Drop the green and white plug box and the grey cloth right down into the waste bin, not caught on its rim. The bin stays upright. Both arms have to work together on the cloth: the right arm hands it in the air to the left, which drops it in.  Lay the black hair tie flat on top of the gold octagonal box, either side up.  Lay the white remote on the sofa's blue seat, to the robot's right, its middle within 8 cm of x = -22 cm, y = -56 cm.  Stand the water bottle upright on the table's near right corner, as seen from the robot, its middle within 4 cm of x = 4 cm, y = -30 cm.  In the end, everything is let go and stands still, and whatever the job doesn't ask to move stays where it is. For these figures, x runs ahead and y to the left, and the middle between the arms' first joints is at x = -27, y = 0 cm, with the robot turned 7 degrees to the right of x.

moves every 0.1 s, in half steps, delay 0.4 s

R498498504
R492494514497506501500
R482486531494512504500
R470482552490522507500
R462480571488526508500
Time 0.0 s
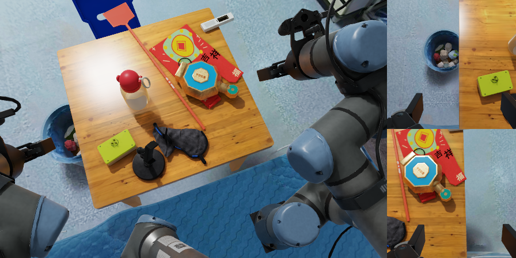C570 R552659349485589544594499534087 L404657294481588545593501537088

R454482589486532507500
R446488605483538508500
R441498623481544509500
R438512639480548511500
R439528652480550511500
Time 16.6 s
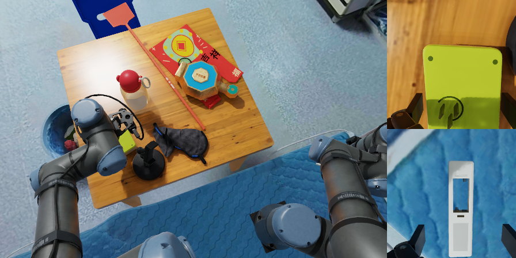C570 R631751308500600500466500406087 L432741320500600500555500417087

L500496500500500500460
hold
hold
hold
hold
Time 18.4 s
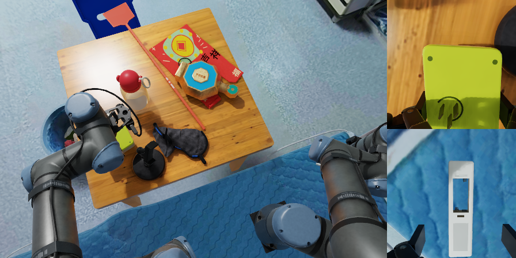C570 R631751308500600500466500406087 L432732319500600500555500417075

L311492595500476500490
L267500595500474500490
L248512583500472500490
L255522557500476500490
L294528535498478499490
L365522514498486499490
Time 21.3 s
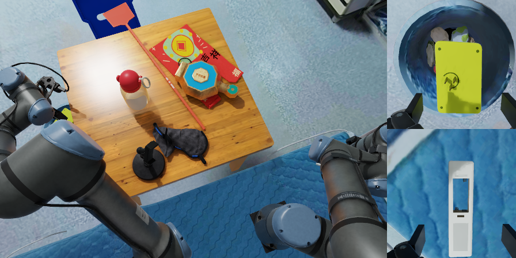C570 R631751308500600500466500406087 L359767359500600500589500454088

hold
hold
hold
hold
hold
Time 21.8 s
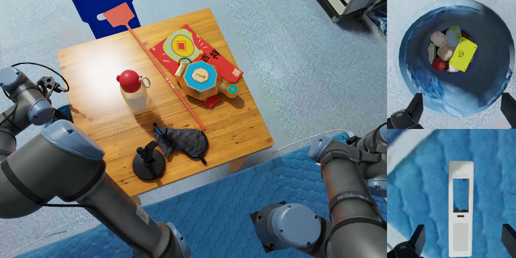C570 R631751308500600500466500406087 L359767359500600500589500454088

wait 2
R500498504
R500494515500494500500
R497490531500484500500
R495484550502472501500
R492480567502462501500
R487474582500454500500
R479470596500446500500
R473466609500440500500
R464466620500434500500
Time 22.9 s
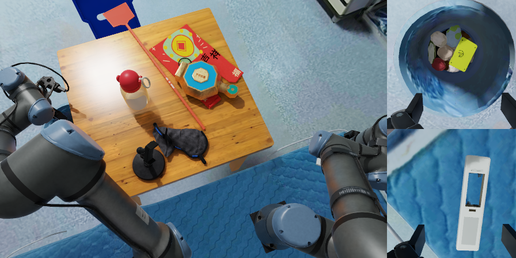C570 R630748315500600500480500402087 L359767359500600500589500454088

R454464628500428500500
R440462635500424500500
R427460638500418500500
R411462644500414500500
R399462643500412500500
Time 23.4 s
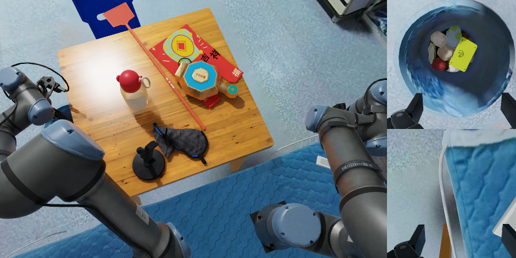C570 R624742337500600500522500402087 L359767359500600500589500454088

R386464642500410500500
R371464637500408500500
R358466632500406500500
R345468621500406500500
R337470611500406500500
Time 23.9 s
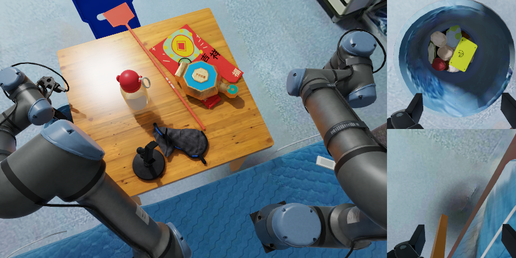C570 R606733369500600500577500436087 L359767359500600500589500454088

R331474600500408500500
R325476588500410500500
R322478574500412500500
R321480562500416500500
R325484549500420500500
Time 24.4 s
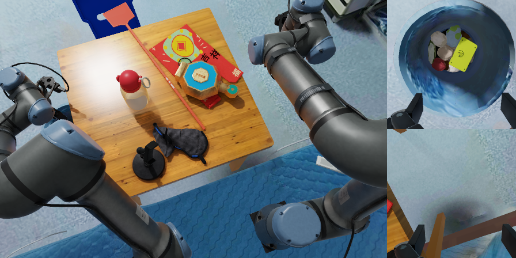C570 R572726397500600500600500505087 L359767359500600500589500454088

R331486536500424500500
R340488525500428500500
R350490516500434500500
R363494509500442500500
R380494503500448500500
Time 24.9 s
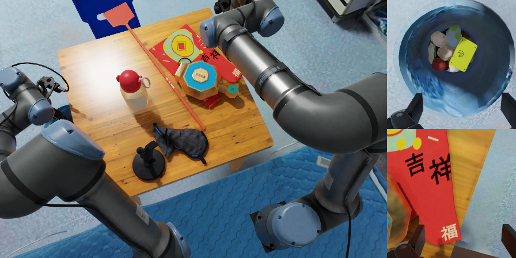C570 R529721413500600500571500570087 L359767359500600500589500454088

R398496498500456500500
R418496496500464500500
R439498495500476500500
R464498497500486500500
R483500499500494500500
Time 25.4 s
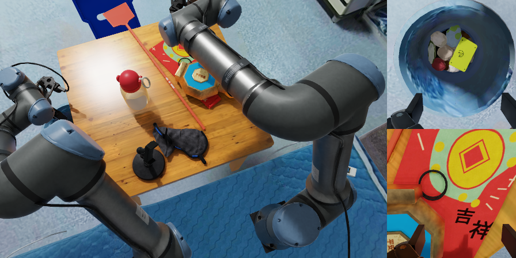C570 R499719415500600500533500594087 L359767359500600500589500454088

R496500500
hold
hold
hold
R500512500500500500460
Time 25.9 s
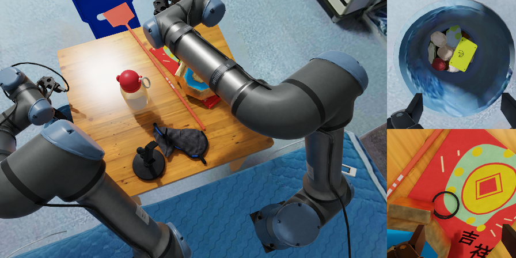C570 R491719414500600500522500597087 L359767359500600500589500454088

R500524500500500500460
R500534500500500500460
R500536500500500500460
R501536498500500500470
R501536498500500500475
R501534498500500500491
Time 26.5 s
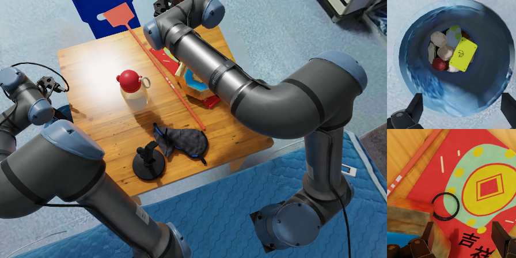C570 R491721414500600500522500597060 L359767359500600500589500454088

R498534499
R499534497
R499534497
R501534498
R500536500
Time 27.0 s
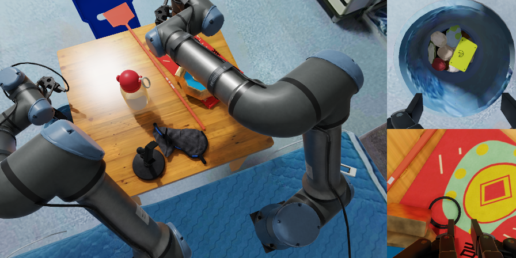C570 R491729414500600500522500597021 L359767359500600500589500454088

R500536500
R501534498
R501524498
R501516498
R500508500
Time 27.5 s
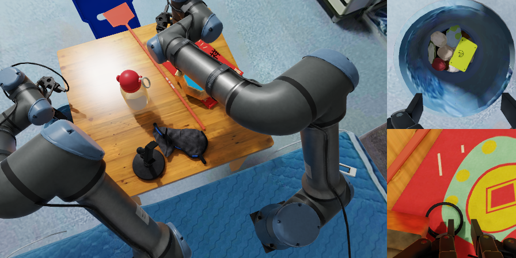C570 R491737414500600500522500598021 L359767359500600500589500454088

R500506500
hold
hold
hold
hold
